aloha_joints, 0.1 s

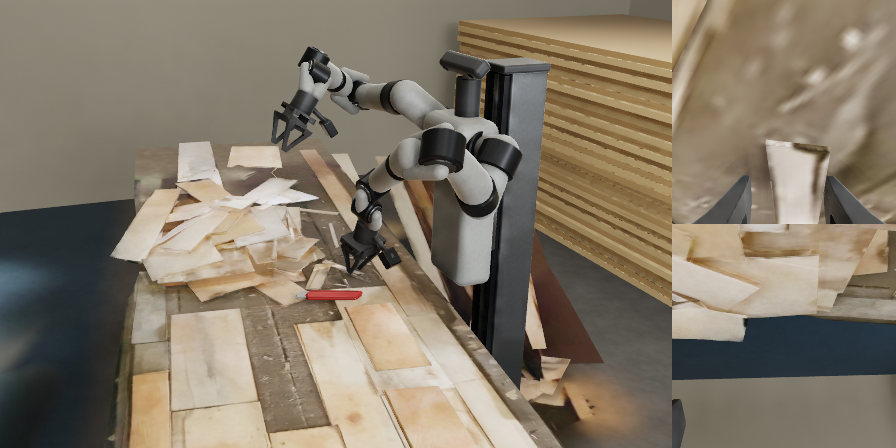R joints -38 73 3 -142 -11 -44 -91, 403 -156 310, 55 2 -84, 1 100 3, 89. L joints 50 159 90 -143 -39 -33 -24, 259 -28 14, 14 -30 -94, 90 44 0, 30. Camera 919 1637 781, -32 -88 -34, -94 34 0
[0.875, 2.783, 1.569, -2.500, -0.687, -0.583, -0.425, 0.33, -0.665, 1.273, 0.053, -2.473, -0.189, -0.773, -1.592, 0.99]

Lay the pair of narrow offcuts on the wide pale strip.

[0.876, 2.782, 1.569, -2.499, -0.691, -0.584, -0.421, 0.16, -0.665, 1.273, 0.053, -2.473, -0.189, -0.773, -1.592, 0.99]
